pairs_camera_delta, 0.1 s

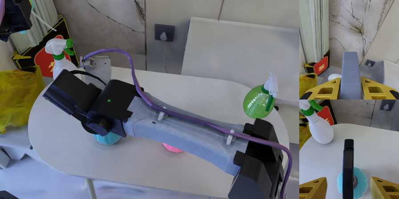R -119 -14 706, -14 -27 95, 99 -6 13, 45. L -245 -182 530, 1 -62 78, 98 -17 -14, 16. Camera 819, 0 -53 -85

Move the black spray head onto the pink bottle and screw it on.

R: position x=-4 y=+5 z=+6 rotation rx=-0.6 ry=+0.8 rz=-1.7 grip=+1 | L: position x=-6 y=-13 z=-18 rotation rx=+4.0 ry=-0.1 rz=-1.7 grip=-16
